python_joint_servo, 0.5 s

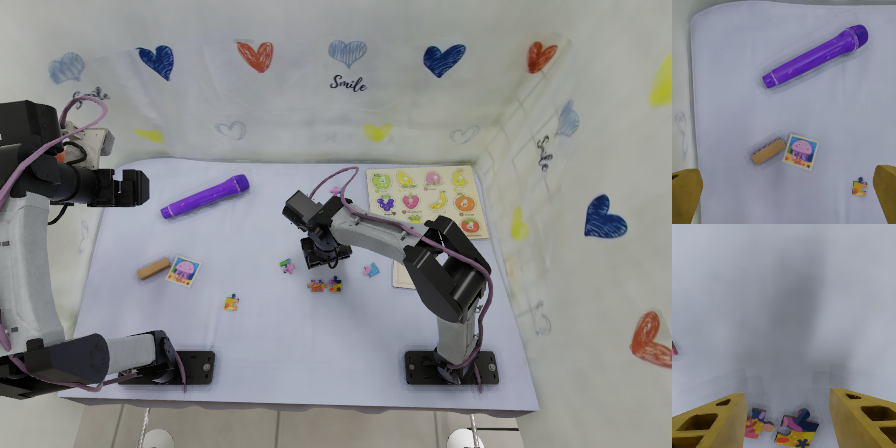R joints 50 109 76 -50 4 32, 247 -31 48, 12 5 -99, 31 -95 -1, 44. L joints 12 76 97 -84 6 10, 268 352 308, 47 0 -89, 1 -100 1, 94. Camera -114 -46 907, 46 -1 -89, 0 -100 1
right.servo_j([0.874, 1.905, 1.328, -0.873, 0.064, 0.552])
right.gripper.move(0.044)
left.servo_j([0.216, 1.325, 1.688, -1.461, 0.101, 0.179])
left.gripper.move(0.094)

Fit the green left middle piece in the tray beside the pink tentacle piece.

right.servo_j([0.968, 2.181, 1.747, -1.101, 0.020, 0.523])
